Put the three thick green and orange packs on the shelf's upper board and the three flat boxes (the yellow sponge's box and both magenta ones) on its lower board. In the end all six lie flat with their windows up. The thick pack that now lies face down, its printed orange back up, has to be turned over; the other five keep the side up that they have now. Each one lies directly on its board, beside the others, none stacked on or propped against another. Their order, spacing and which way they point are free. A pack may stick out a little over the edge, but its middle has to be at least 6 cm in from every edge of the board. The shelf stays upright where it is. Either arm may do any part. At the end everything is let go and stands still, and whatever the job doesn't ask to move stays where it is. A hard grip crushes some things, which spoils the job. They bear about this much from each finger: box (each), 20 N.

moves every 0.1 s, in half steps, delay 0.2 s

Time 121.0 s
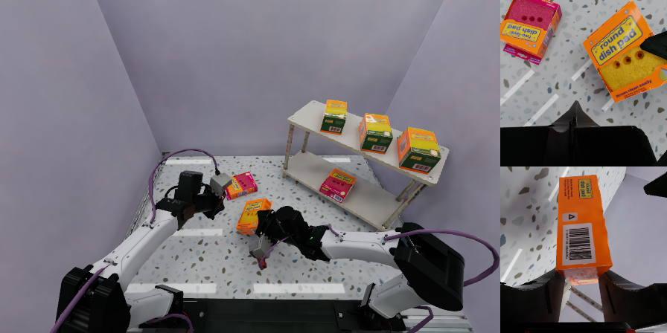C545 R510666358433550555452415520041 L475659362555564554571498430000

R590458548513536506500 L502498542496488507500
R594458547513538506500 L502500542496488507500
R588458541515536507500 L502498540498488508500
R591458536515536507500 L502500542498488506500
R595458533515536507500 L500502542496488505500
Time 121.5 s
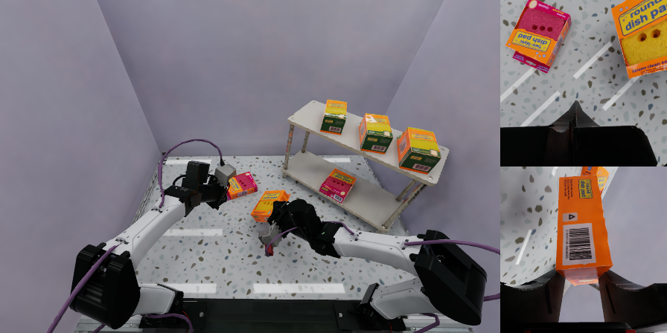C545 R526662364447550568457415529041 L477658370551566555574499433000

R591458532515534507500 L500502542496490505500
R594456528515536507500 L501504544496490507500
R597456525515538507500 L501506544496490507500
R590460521515534507500 L501506538496490507500
R595460516515536507500 L500510540496490505500
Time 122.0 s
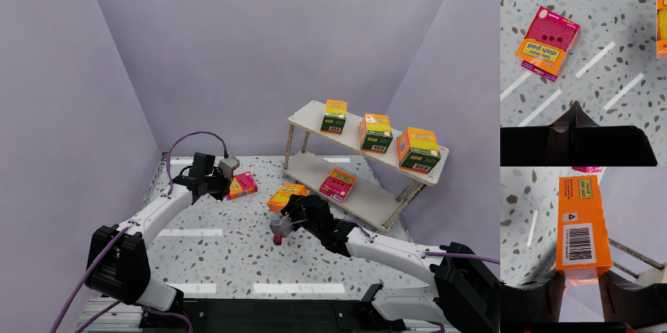C545 R541658368461548579464414535041 L479658379548568556576500435000

R596458514515538507500 L500510540496490505500
R590460513513534504500 L499510539496490505500
R595460510515536505500 L500512542496490505500
R598462507515536505500 L500512540496490507500
R594464506515536505500 L499512537496490505500
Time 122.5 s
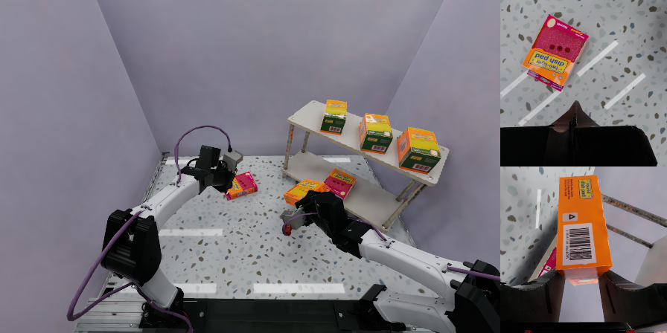C545 R557654370477546586473412540041 L481659386545569556578501437000

R597464504514536502500 L499512537494490505500
R598466502515536500500 L498514535494490505500
R600468501515536500500 L498514535494490505500
R602470500515536498500 L498516535494490505500
R605474498516536496500 L498516535494488505500
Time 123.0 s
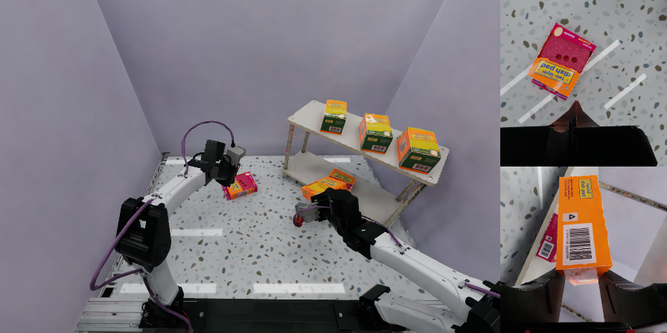C545 R574650369495544590482411543041 L483660394543571556579501439000

R601478499514534494500 L498514535494488505500
R602482500515534492500 L498514535494488505500
R602480500513536491500 L496514534494488505500
R596480500514534489500 L495514530494490505500
R596480506517538493500 L496518534494488505500
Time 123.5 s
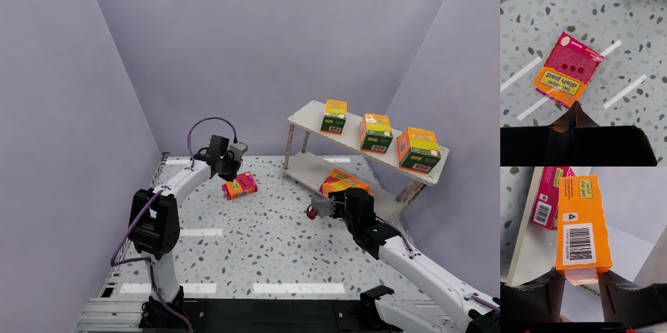C545 R593650368516543589490411545041 L484662401540572556581500441000

R599484511516544494500 L497522539494488505500
R575484514516534494500 L496520528494490505500
R570494523521538500500 L494534527494490505500
R564490530526538504500 L493542523493490504500
R561490533529536507500 L495538524494490505500
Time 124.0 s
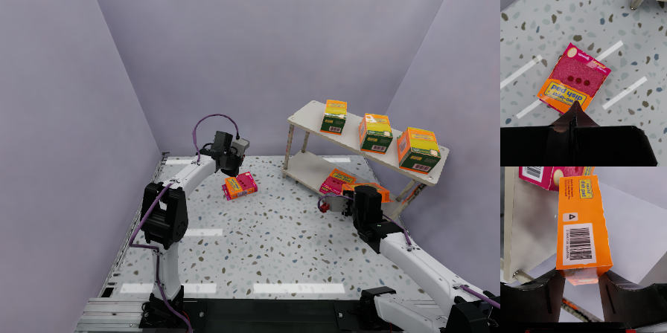C545 R607654367535545582497413549041 L486665407538574556583500444000

R558490528528528504500 L495536524496490505500
R549486523527518502500 L494528519499490504500
R546488520523512499500 L492518519501490502500
R538494518520508498500 L494512521501492502500
R528496517518504497500 L496510522504492501500
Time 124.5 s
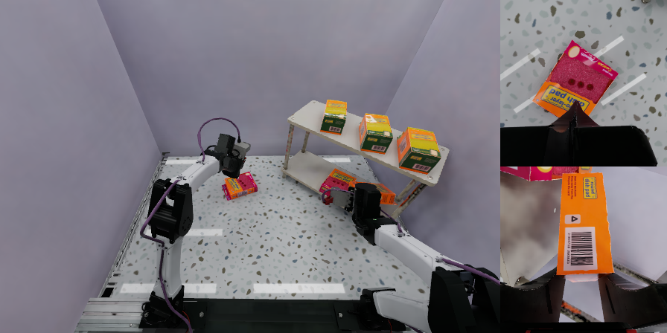C545 R616657370546542578508410544040 L486672410536577553584499446000

R521494519518500497500 L496508522504492501500
R519488520518498497500 L495510517501492502500
R521486521518498497500 L495510517501494502500
R521486521518498495500 L497512518501494502500
R517486520516498494500 L494512513501494502500
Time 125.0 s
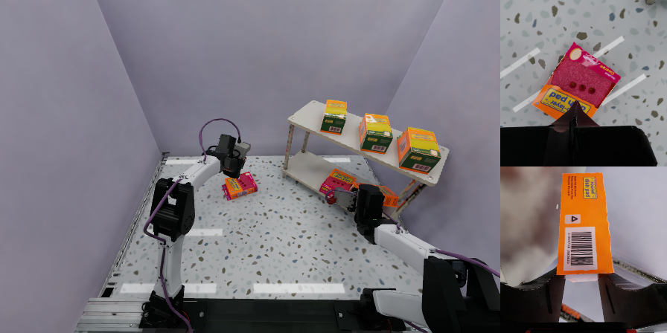C545 R620661370548542577510410543040 L487673412535576554584498446000

R511482518516498494500 L495508511501494502500
R509476517516498494500 L493504510503494503500
R508474515516498494500 L493502510504494501500
R508474515516498494500 L493502510504494501500
R508474515514498494500 L493502510504494501500
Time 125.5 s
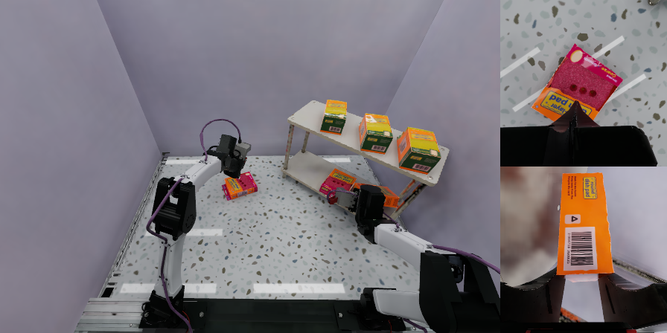C545 R621662371548542577511410543040 L487674412535577553585498447000

R509476513514498494500 L496504507
R505476512514498496500 L494504505
R503478511514498496500 L496506501
R501480511511498497500 L499508498
R500484508509500498500 L499508496
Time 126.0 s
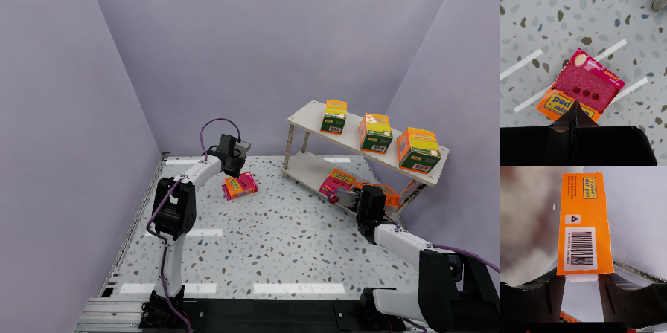C545 R622661372548539579508409540040 L486673414534576556586500449000

R501492504 L499508496
L500510494
L500508494
L500510494
L499506496
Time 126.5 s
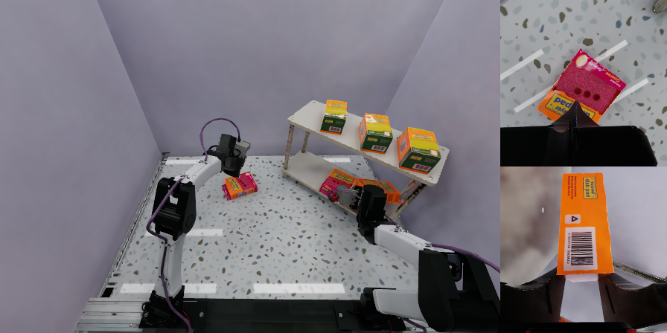C545 R622659373548535581507407536040 L486674414533575556586500449000

L501504498
hold
hold
R499498496498512499500
R498494493498522499500
R496498493487522502500
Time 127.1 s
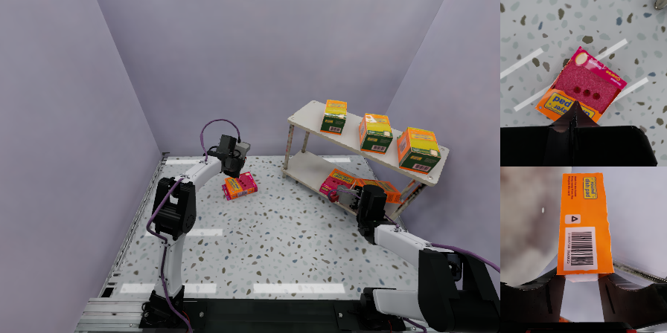C545 R622659373548535580508407536040 L486674414533576556586500449000

R492498493475516505500
R494498492468512509500
R494510486459508511500
R493518483464504508527
R493520481473502506527
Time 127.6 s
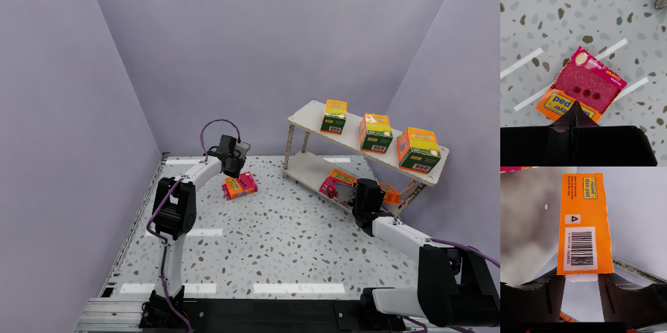C545 R622659373553545572514412545040 L486674414533576556586500449000

R494518484482502503521
R494508492489500503500
R494500498494500500500
R494496500
R493494502
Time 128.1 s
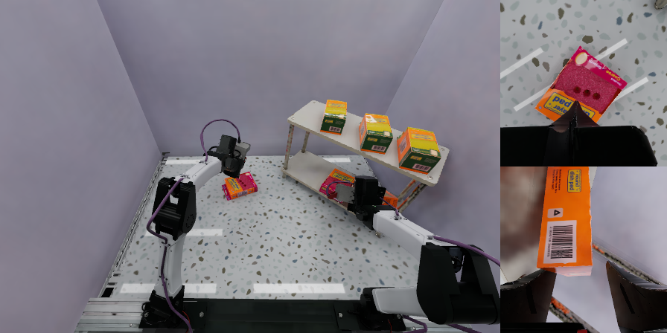C545 R622662371553553565516417554066 L486674414533576556586500449000

R493510494
R494526486
R496542478
R497556470
R499544475
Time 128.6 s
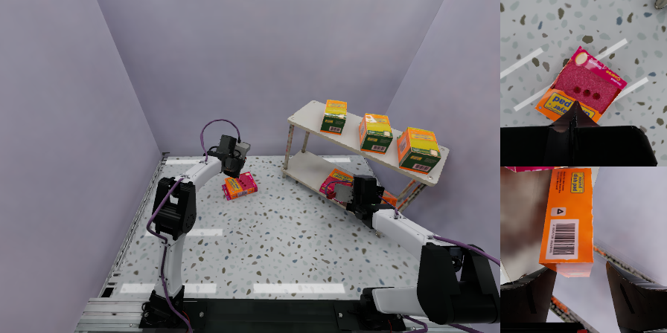C545 R620663371552555565516418555066 L486674414533576556586500449000

R502524486
R496504484507502498500
R491502474507502498500
R488504463
R493498467
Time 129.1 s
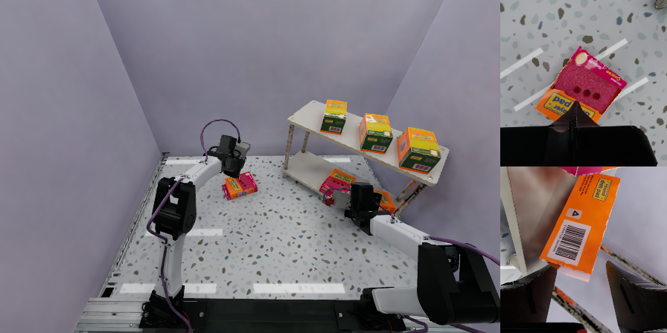C545 R618668367552556565516419557066 L486674414533576556586500449000

R497496468504504499500
R499502468
R496508463
R495510463
R497510461
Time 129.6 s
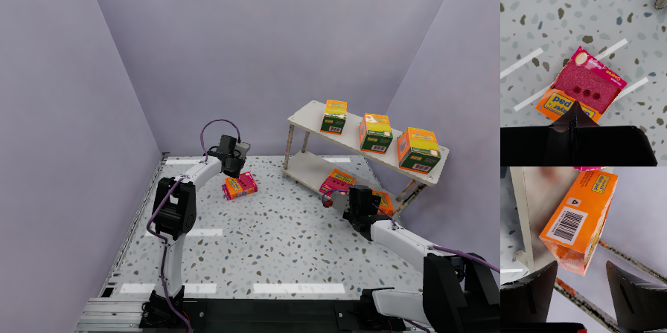C545 R616667365552554567516417554066 L486674414533576556586500449000

R499512462
R502514467497504497500
R504514472497504497500
R504514478497504497500
R506514479
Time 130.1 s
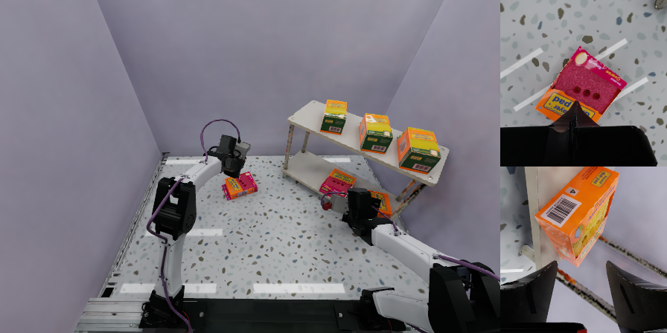C545 R615666362552554567516417554066 L486674414533576556586500449000

R506512481
R506514481
R505510483
R503504490
hold
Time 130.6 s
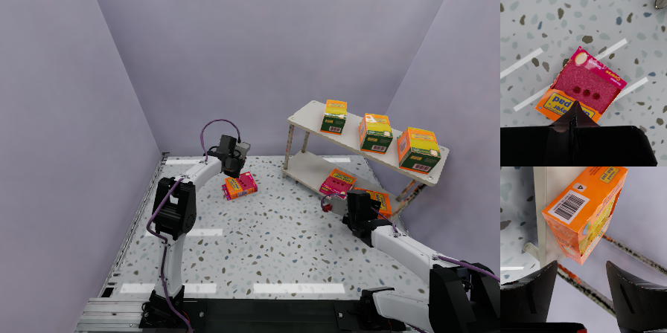C545 R615668360553554565516418555066 L486674414533576556586500449000

hold
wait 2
L502514501
L506528502
L508542502
L509556505
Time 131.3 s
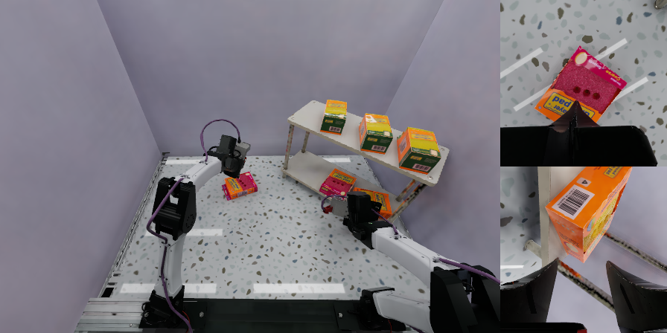C545 R615668359554554565516418555066 L486675414533576556586500449000

L505560506
L505556506
L504542507
L503530509
L504522507
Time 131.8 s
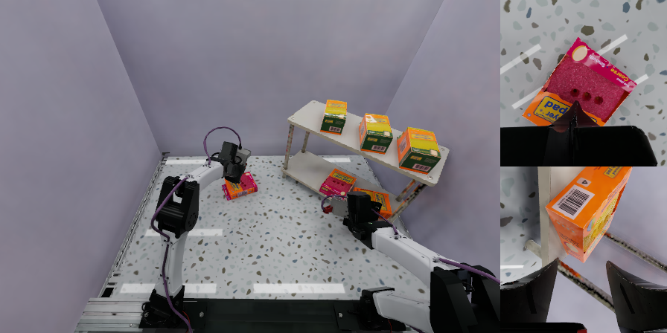C545 R615668359554554565516418555066 L486685413533578554586499449000

L501522502
L500522500
L500522500
L503522484
L505522470
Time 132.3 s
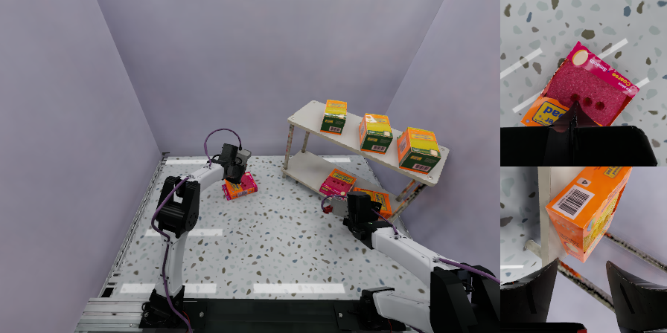C545 R615668359554554565516418555066 L487685414534576556586500449000

L508522452
L514522433
L518524412491498503500
L521526398486498504500
L518526391486498504500
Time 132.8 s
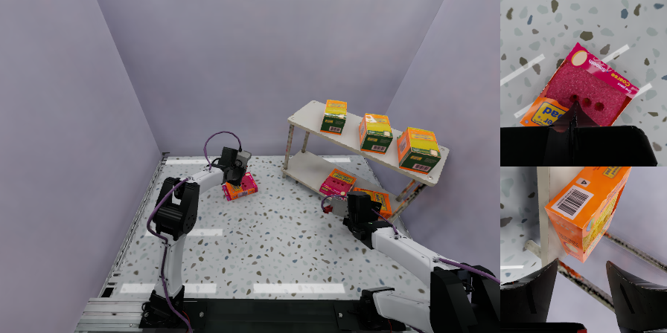C545 R615668359554554565516418554066 L488685411535572560586502449000

L512526391486496504500
L506526389486496504500
L506524389486494504500
L503524392486494504500
L502524396488494507500
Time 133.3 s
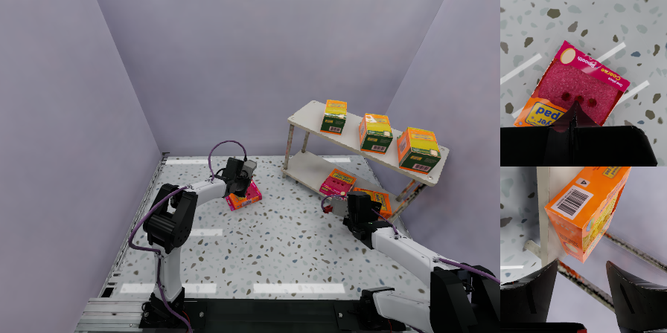C545 R615668359554554565516418554066 L494685395536572559585501447000

L500524402488494507500
L499524408488494507500
L496524417488492505500
L492522424490492505500
L486502442490492505500
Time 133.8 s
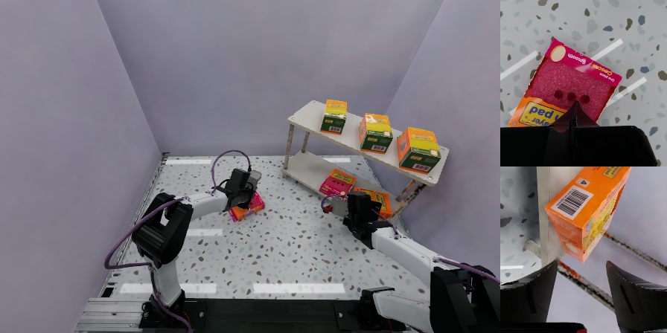C545 R615668359554554565516418554066 L498685382536573558584501446000

L484482457489494507500
L480456469489494507500
L479428479494494507500
L485414489497494503500
L490406497504494501500
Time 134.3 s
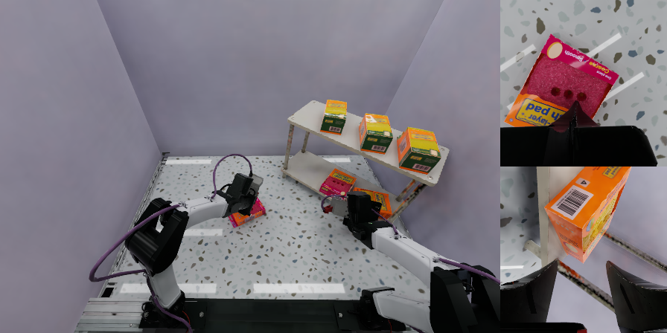C545 R615668359554554565516418554066 L497684374534577554585500447000

L494426500506494500500
L492450500504494499500
L492466500504496499500
L493470504506496500500
L496466507509496498500
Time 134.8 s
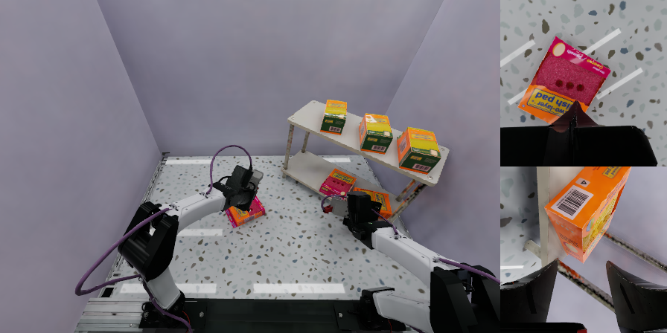C545 R615668359554554565516418554066 L497676373533579552585499447000

L497464510509496497500
L497466510509496497500
L499470510509496497500
L500482508507496498500
L501496504
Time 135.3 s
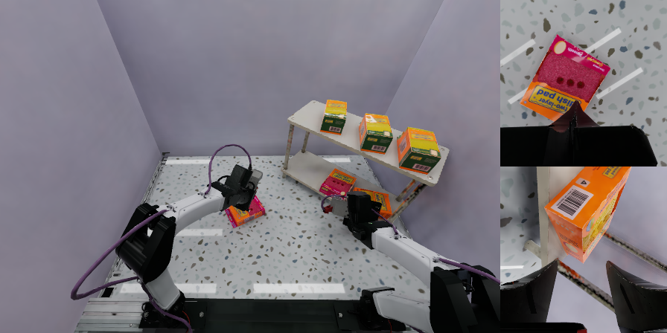C545 R615668359554554565516418554066 L497673373533577554585500448000

L499504504
L501504502
L501504502
L502504501
L502504501
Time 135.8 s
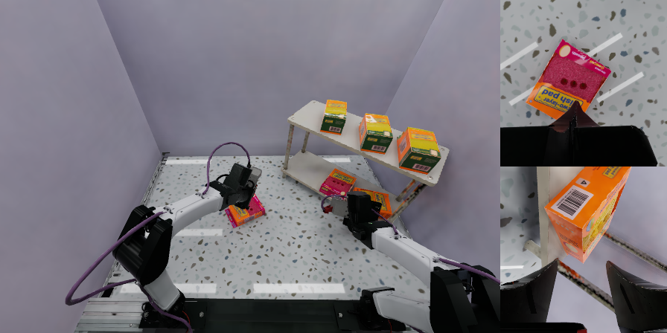C545 R615668359554554565516418554066 L496671374533576556586501449000

L502504501
L502506501
L502506501
L500506500
L499506498
L499508498
R489486488 L499492504495510503500
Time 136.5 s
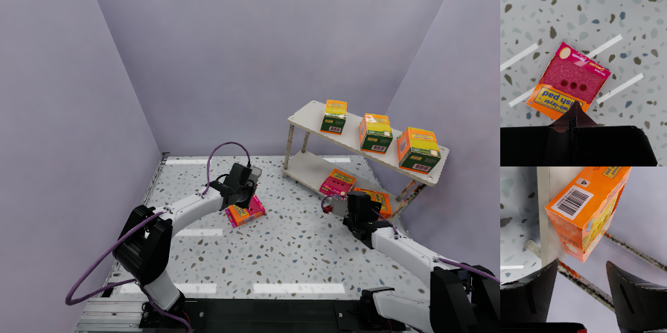C545 R615668359554554565516418554066 L496671374533575557586500449000

R476472476 L499476510495518503500
R448466478500490500500 L500474515493526502500
R432462482502486501500 L499478516493530502500
R423462491504482501500 L493494510490534505500
R449468495504490501500 L494508500489528507500
R449470501506490502500 L496510499490530505500
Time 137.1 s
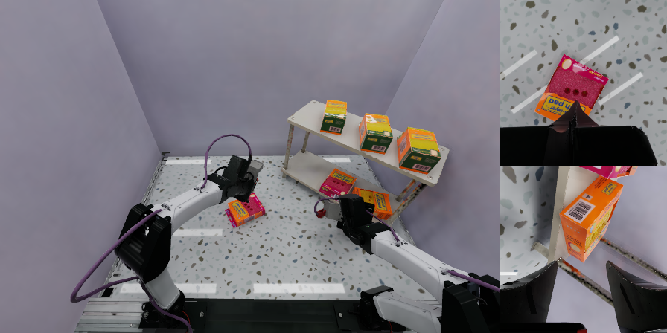C545 R603666358544555571510419557066 L497665379539574554581500442000

R446472507508486502500 L496508499491532503500
R428472512510480503500 L496502507492536500500
R440472513510484503500 L494502507494530500500
R440474513510486503519 L496502505492532500500
R435476516511484505519 L499502502492534500500
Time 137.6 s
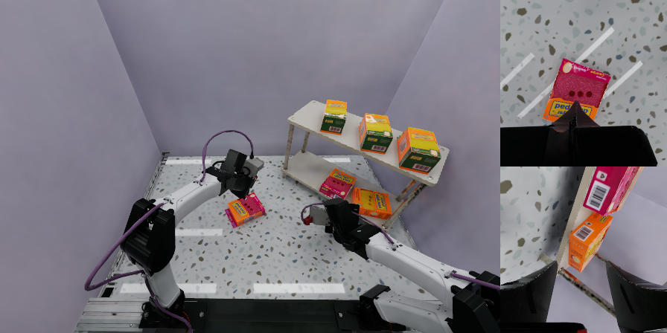C545 R590666358532556577501419559066 L496665382545576547573500431000

R419478519511478505514 L500500506492536498500
R410476521512478508500 L496504507493538496500
R408474522512478510500 L494506505491538495500
R406474522512478510500 L495506503492540493500
R403472523513480512500 L497506503492540491500
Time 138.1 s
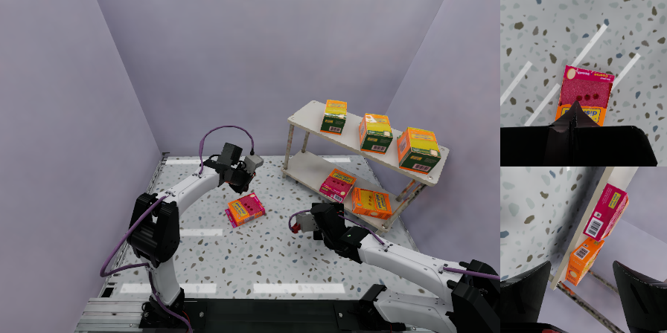C545 R575668358519556581491419558085 L496665386552576539561498421000

R403476525512482514500 L498506499492542491500
R405476525511484514500 L498506499490540491500
R403478525510484516500 L499508496491540489500
R399478524509484517500 L498508493491540489500
R399480522509484517500 L497510489491540489500
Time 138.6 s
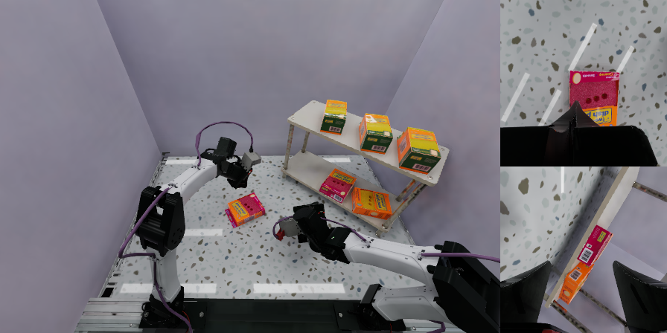C545 R558669360505555583483418555085 L495665391561574528546496411000

R396482519509484519500 L499506489493540488500
R394482518508482521500 L500506487494540486500
R395480516508482521500 L501506484494540486500
R392476518508480521500 L501504484494538486500
R388472516508480521500 L499504481494538484500
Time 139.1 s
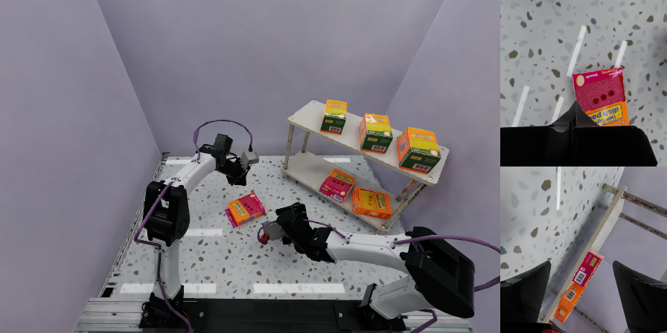C545 R541671361492555583480417552085 L494666393568571517529495405000

R387470516506478521500 L499504477494538484500
R385470515507476519500 L497502474494538484500
R385470515507474517500 L497502474495536482500
R385470515508472515500 L498500472493536481500
R412470513507478512500 L499500470493528483500
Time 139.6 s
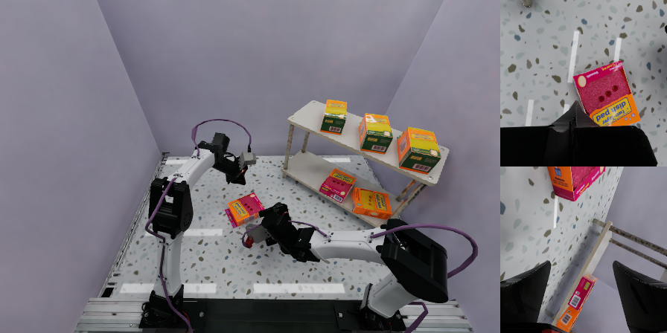C545 R523672362478553582479415549085 L493667395573568506511497401000

R416476514509480513500 L499500468493528483500
R422482516509482513500 L498502466491526483500
R418488517507482512500 L499500468491526481500
R422488516507482512500 L497502470491522481500
R435478514507486512500 L497500470489518482500
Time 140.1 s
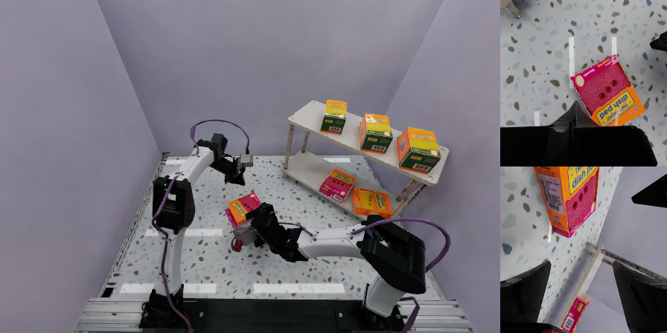C545 R510674363467551579475414545085 L493668394576565497497499400000

R451478517506490514500 L499506470491516483500
R461480518507494512500 L500510473491516483500
R470484518507496511500 L500516473491514483500
R474486517505496510500 L500520473489514482500
R476486518505498510500 L498520472487512481500
